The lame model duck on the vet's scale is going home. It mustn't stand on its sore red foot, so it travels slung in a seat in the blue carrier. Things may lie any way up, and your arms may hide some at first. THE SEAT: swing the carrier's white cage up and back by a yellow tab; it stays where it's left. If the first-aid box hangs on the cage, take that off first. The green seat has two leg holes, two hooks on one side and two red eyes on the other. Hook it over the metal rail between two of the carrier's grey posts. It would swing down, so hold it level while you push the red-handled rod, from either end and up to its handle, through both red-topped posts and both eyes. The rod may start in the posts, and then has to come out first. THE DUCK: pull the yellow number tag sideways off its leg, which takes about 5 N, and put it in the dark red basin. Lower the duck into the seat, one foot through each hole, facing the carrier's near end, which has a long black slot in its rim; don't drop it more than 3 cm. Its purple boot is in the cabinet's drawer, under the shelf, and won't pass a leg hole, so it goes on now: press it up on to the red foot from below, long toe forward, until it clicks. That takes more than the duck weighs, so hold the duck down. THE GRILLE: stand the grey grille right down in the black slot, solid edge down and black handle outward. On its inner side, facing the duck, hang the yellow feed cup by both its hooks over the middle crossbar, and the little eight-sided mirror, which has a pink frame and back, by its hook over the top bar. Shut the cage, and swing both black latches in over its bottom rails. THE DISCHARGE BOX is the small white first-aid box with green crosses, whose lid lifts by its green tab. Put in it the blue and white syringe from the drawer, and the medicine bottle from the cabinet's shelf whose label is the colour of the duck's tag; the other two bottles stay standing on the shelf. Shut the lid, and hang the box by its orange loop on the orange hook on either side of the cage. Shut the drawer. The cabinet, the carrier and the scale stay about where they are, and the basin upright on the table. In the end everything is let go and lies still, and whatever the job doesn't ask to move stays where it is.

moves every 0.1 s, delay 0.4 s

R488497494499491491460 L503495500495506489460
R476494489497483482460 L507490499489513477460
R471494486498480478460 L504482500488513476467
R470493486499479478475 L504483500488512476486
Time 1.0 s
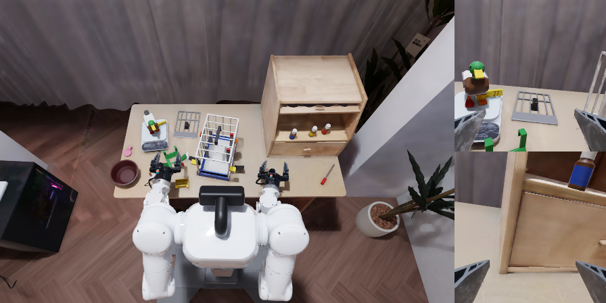C561 R563795397521523595596479484087e545765257 L430780401507512599599487495086e438765259

R470494485500479479487 L504486501485510476495
R470492486502480479500 L503490502482508477500
R470494486503480478500 L503491503481506478500
R470493486504479479500 L503494503479504479500e449490518
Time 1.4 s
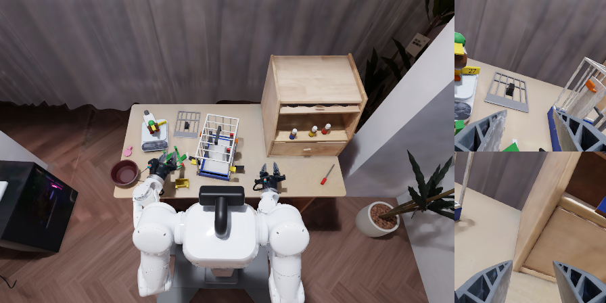C561 R553793393505523597589454506036e555761253 L434777400530524593587454484041e434766264

R470493485505480479500 L505501501474503480500e440483516
R470493485507480479500 L509504500469503478500e437477520
R470493485508480481500 L509508500464500477500e431468523
R471493485509480481500 L510512499459498477500e430461527
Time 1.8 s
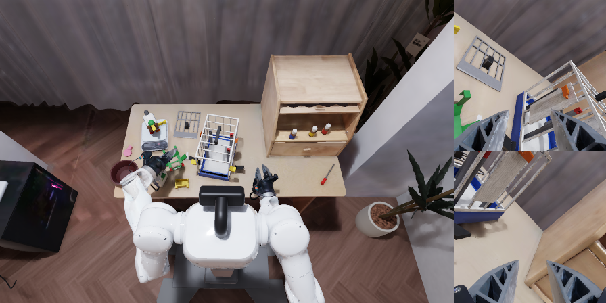C561 R541790388483522596564428527028e569755251 L436773400549532581565424491039e427769275

R471493485511480481500 L509518498456495478500e439461531
R471493485512480481500 L508521497455493480500e453467535
R471493486513481482500 L505524499457490484500e472479535
R471491486515481483500 L502522503465488489500e491494533
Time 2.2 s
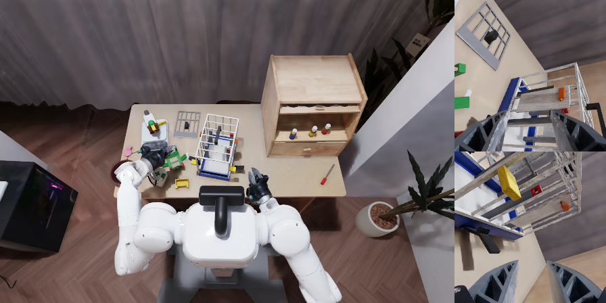C561 R529787382462520590530410533028e581750253 L438772402557541571546412514039e409763281

R483495492509489491500 L502520507472486492500
R495499498502497498500 L501521509473484493500
L500523509474483495500
L499525510474482497500e514509528
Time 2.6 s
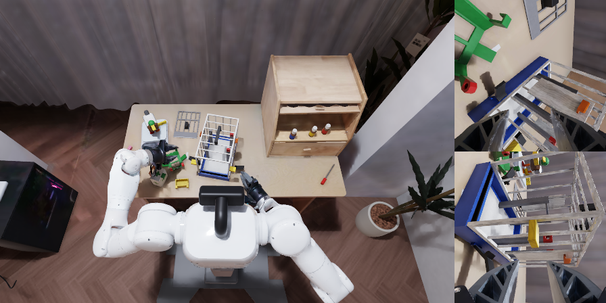C561 R519785377446519582499402522028e589747258 L440779402563559551522424561039e395753292

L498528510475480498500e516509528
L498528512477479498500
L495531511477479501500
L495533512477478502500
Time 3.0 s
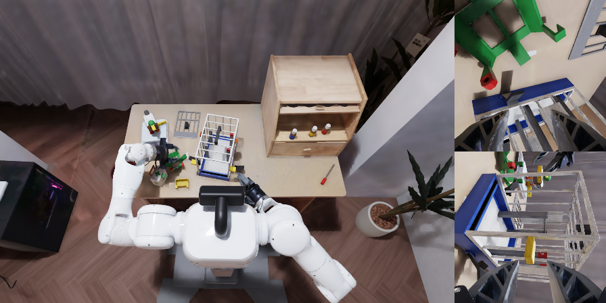C561 R514783375440517578489401513028e592746260 L440788405558572538497456590039e396754303

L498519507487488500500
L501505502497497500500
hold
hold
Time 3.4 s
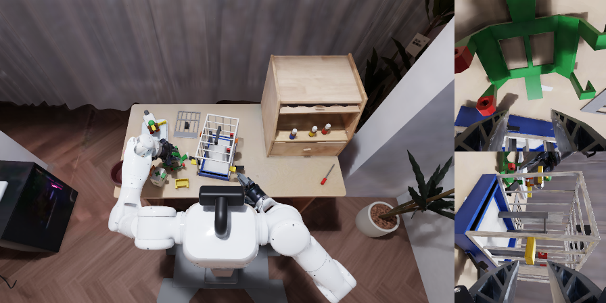C561 R514783375439517578489402513028e592746260 L438803410547585524463494593039e402757315

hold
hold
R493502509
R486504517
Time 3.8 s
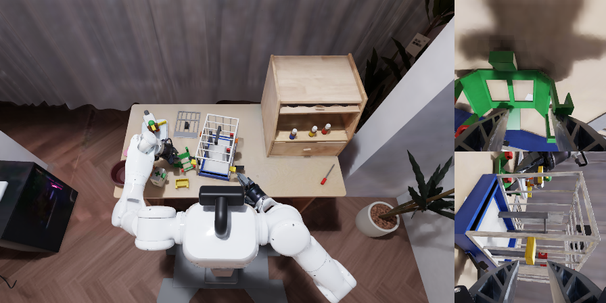C561 R514783375439517578489402513028e592746260 L438806411545587522457500590039e404756318

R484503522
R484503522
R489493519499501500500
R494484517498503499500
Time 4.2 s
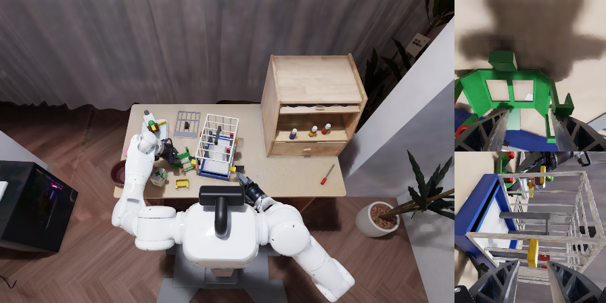C561 R512784377439518577488402514028e591748262 L438806411545587522457500590039e404757318

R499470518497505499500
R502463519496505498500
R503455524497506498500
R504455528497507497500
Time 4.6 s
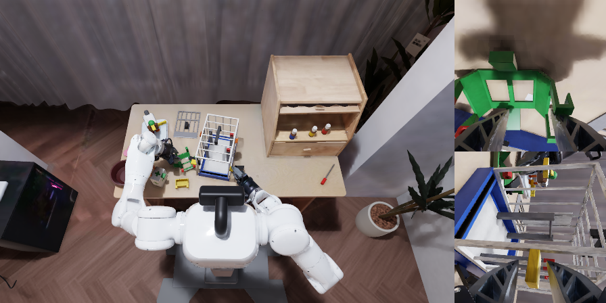C561 R508785385440521578487402516028e586756268 L438806411545587522457500590039e404757318

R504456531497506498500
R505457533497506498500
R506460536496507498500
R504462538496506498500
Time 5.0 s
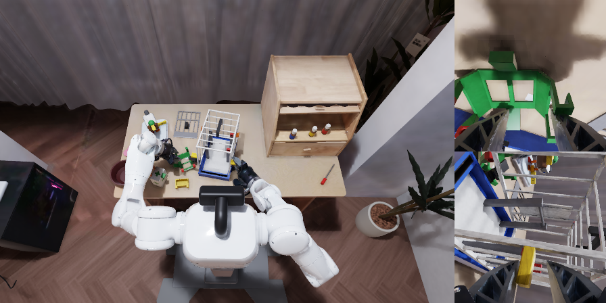C561 R509774393448531580483405526028e584760274 L438806411545587522457500590039e404757318

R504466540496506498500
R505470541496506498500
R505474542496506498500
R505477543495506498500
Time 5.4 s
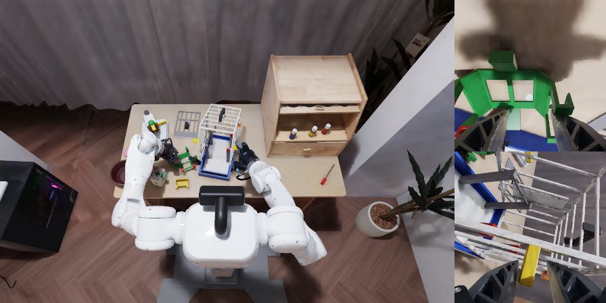C561 R512761406458542581481409537028e579766293 L438806411545587522457500590039e404757318

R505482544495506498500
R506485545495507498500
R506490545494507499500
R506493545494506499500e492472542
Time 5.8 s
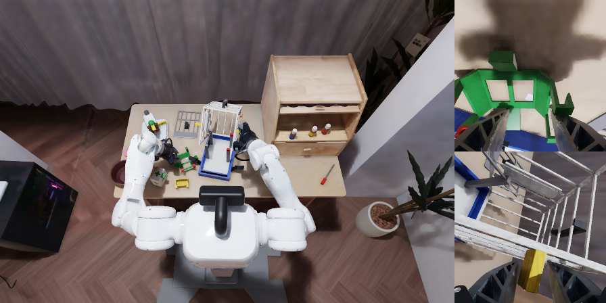C561 R515752422468551580481414547028e573765317 L438806411545587522457500590039e404757318

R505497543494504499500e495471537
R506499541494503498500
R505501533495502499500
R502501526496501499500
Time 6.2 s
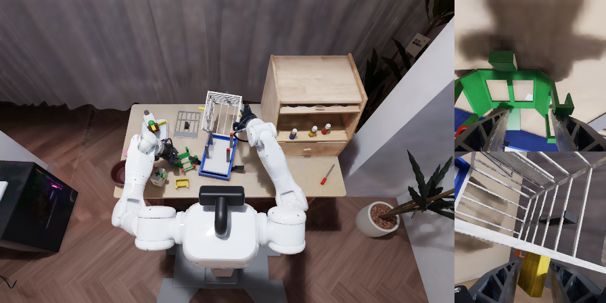C561 R519748438476558578483419556028e567759334 L438806411545587522457500590039e404757318

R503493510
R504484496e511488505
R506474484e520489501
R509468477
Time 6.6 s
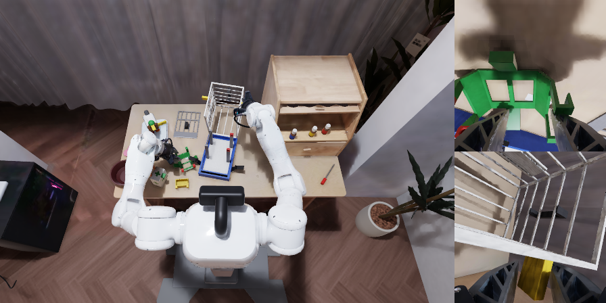C561 R522749455482567572484426565028e565749347 L438806411545587522457500590039e404757318

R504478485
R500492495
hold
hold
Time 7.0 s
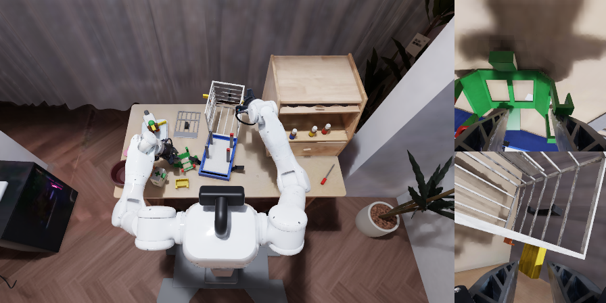C561 R524744452482568571483427566028e568745349 L438806411545587522457500590039e404757318

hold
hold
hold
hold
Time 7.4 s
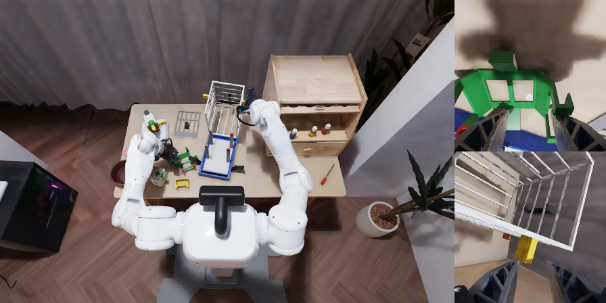C561 R525740449482567572483426565028e570744348 L438806411545587522457500590039e404757318

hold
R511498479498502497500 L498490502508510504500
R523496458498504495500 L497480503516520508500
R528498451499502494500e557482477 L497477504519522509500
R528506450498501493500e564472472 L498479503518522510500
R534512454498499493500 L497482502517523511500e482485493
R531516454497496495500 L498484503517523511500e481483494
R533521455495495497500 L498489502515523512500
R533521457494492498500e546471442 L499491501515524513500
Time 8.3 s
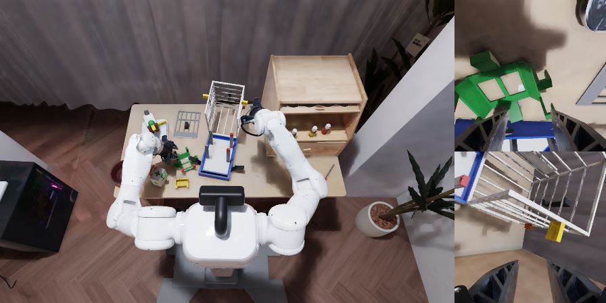C561 R532740432488571569482430569028e585741341 L437799412542586529484476596039e400754316

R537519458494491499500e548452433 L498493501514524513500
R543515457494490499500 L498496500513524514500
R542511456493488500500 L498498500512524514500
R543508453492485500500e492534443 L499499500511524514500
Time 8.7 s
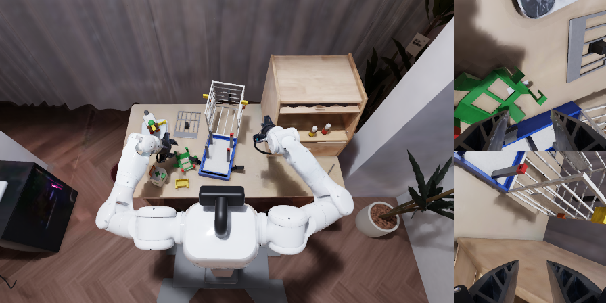C561 R543746415487575565475434571028e601737326 L436793413540585535517455588039e394749314

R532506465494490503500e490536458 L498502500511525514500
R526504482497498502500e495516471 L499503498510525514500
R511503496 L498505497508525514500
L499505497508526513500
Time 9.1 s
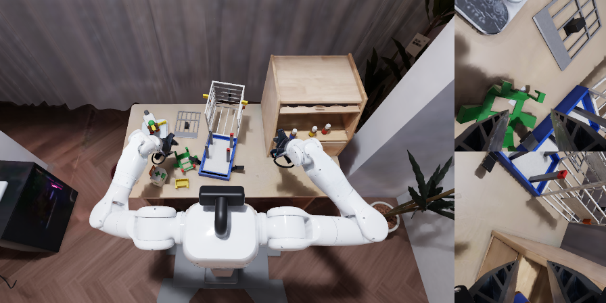C561 R556752397476580554462441571028e615721299 L435791414536585539560447560039e390745313

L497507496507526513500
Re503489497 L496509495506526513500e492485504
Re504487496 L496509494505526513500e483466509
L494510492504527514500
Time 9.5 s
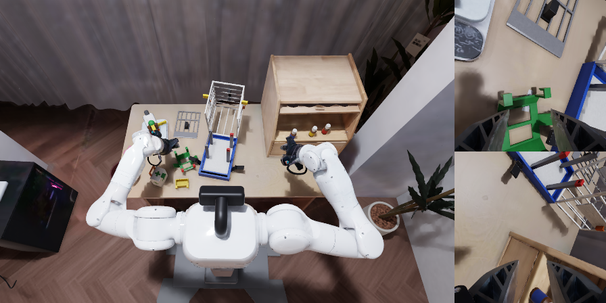C561 R563753390471582549460443572028e613728290 L435793413533586539587456523039e388741313

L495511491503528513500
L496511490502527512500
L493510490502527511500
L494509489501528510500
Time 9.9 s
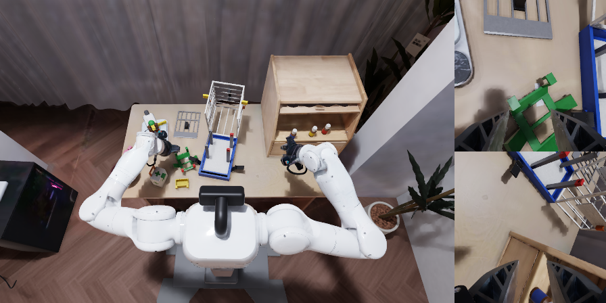C561 R563753390472582550459443571028e614725289 L434796412532588536595471487039e385735315

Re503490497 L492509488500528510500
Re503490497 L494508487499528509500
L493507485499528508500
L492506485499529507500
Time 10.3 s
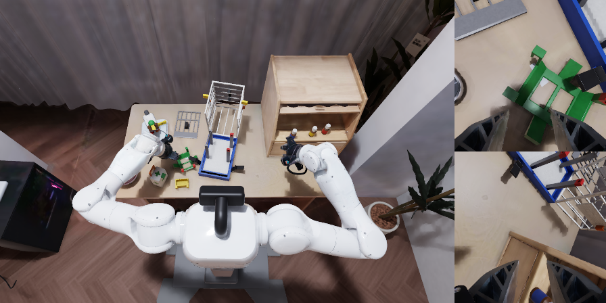C561 R563753390472582550460443571028e614725289 L433800407529592527584489447039e382726319

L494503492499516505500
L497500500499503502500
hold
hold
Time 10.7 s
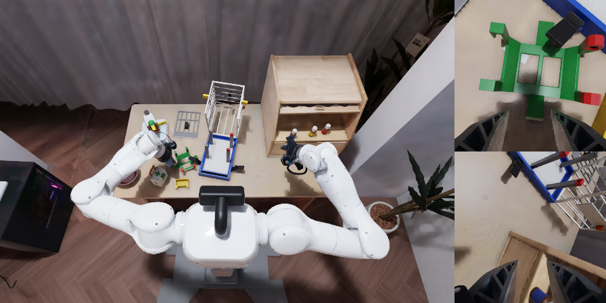C561 R563753390472582550460443571028e614723289 L430804401526595515554499416039e382720323

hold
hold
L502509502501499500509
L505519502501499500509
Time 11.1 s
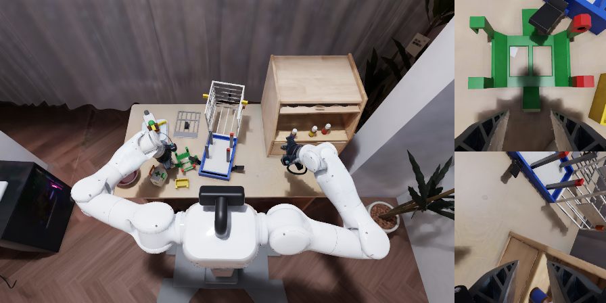C561 R563753390472582550460443571028e615723288 L429805399524597510541499409039e382719324

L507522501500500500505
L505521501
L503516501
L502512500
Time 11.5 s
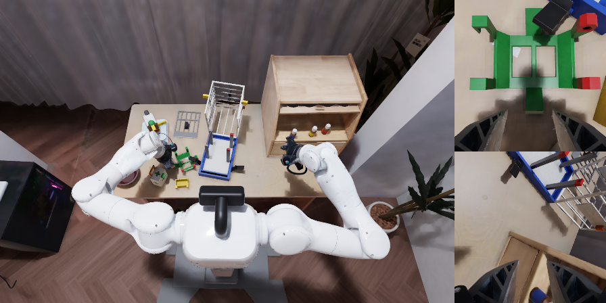C561 R563753390472582550460443571028e615722288 L429807400523597511542501409044e383720325

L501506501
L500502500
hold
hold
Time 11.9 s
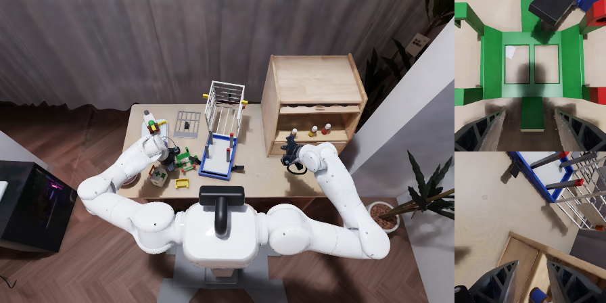C561 R563753390472582550460443571028e615722288 L431814400523597511542501409047e385723327

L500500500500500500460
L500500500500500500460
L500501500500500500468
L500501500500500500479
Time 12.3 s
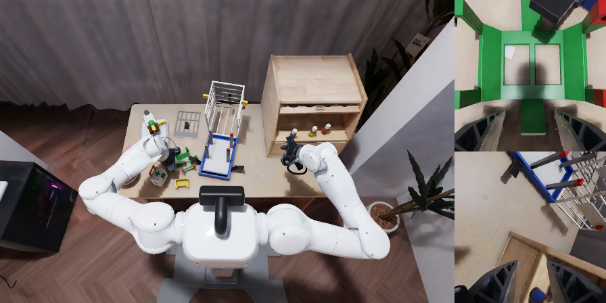C561 R563753390472582550460443571028e615722288 L432815400523597511542501409047e385724327

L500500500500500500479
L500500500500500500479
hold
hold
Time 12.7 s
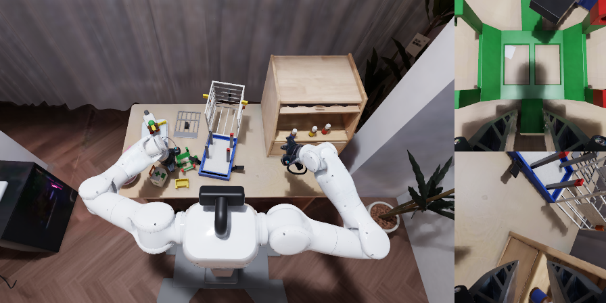C561 R563753390471582550460443571028e615722288 L432815400523597511542501409022e385724327

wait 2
R521517495497499496515 L492493501
R541534489493497492515 L485485503
R549543485491498491508 L479480506
R549542484492498489500 L481479506
R548542482493496487500e498497483 L486474504
R548542482494495486500e499494483 L491469503
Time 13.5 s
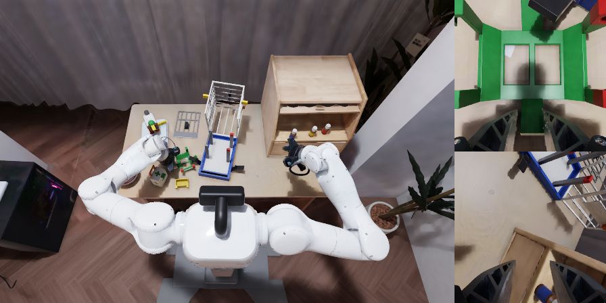C561 R568757389474585547455447572038e614724287 L430814400524597511541500409022e384723327

R549543482495495485500 L500464501501498499490
R548543483496495485500 L505462499502497498490
R547545486497494483500 L524466499505488491490
R547545489497493482500 L538471501508479485490
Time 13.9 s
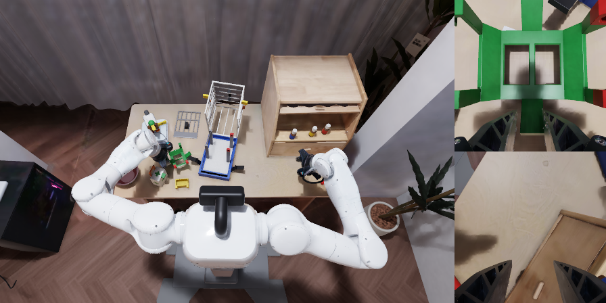C561 R589774382488592537443463573042e612726280 L423805401523597510542500409022e382718324

R546546492497493482500e503492503 L545470500505480488490
R546546496497493482500e506489510 L546464503501481491490
R526528496497495489500 L552461508500483494490
R507509496498499498500 L551463508499484497490
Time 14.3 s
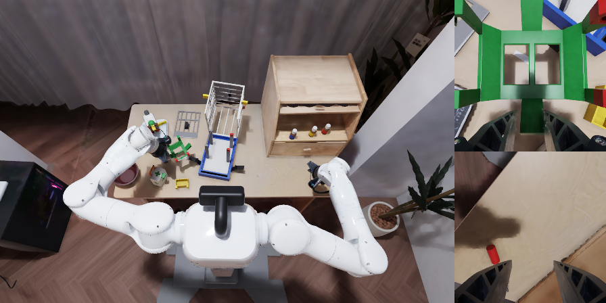C561 R610791378509594533429483569042e611726276 L429791402530593519555499417022e379715320

L554466509496481501490e517477545
L562467508494478503490e528480558
L571478506491476507490e544480573
L576488503488473511490e562479583
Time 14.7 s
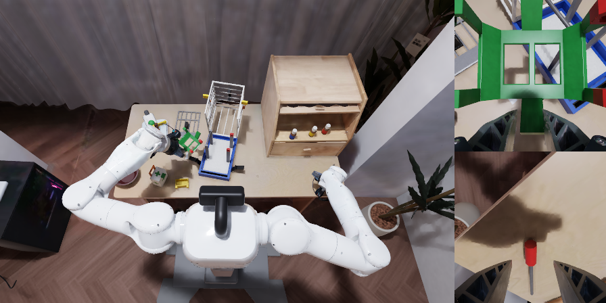C561 R624805376525592531422500563042e613723278 L448778404535589530576492435022e380714321

L575506498486472516490e580483585
L571521495486473519490e594487578
L544517494491485513490e564492545
L512504500499497504490
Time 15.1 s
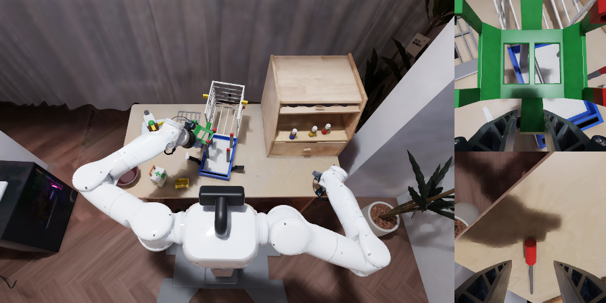C561 R624805376525592531422499563042e613723278 L468770408529590534588489455022e389709337

L493499506
hold
hold
R503509503500498499500
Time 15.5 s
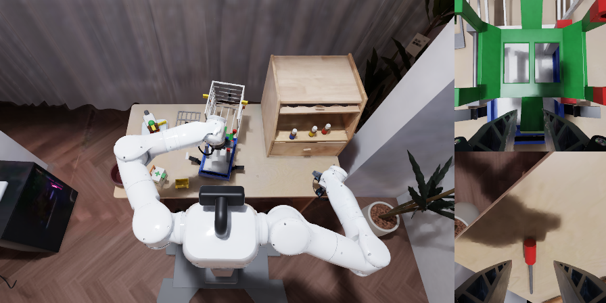C561 R624805376525592531422499563042e613723278 L490775407505597525598500480022e415706360

R506518506501496499500
R507521506
R507521506
R506515505
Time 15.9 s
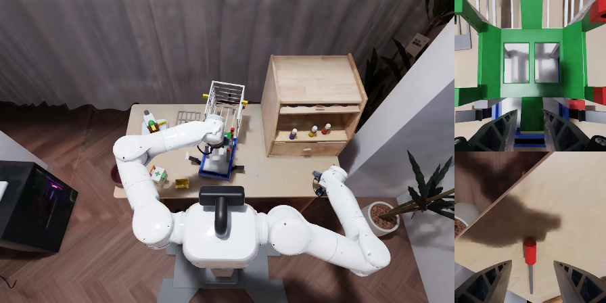C561 R624806376524592532422499563042e613723279 L489775407504597526598501482022e414705360

R505510503
R502505502
R501501501
hold
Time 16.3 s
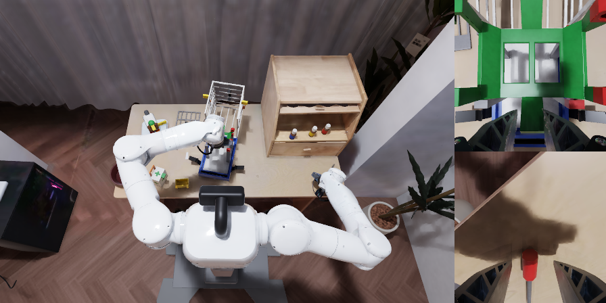C561 R626813379524591533420498561042e614722283 L489775407504596526598501482022e414705360

hold
R501499501500500499460
R501499501500500499460
R500500500500500500474
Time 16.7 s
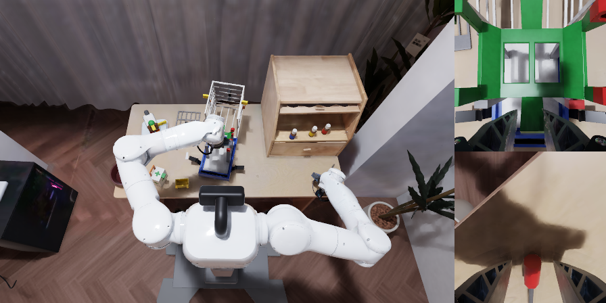C561 R627816379524591533420499560042e615721286 L489775407504596526598501482022e414705360

R500500500500500500486
R500500500500500500486
R500500500500500500486
hold
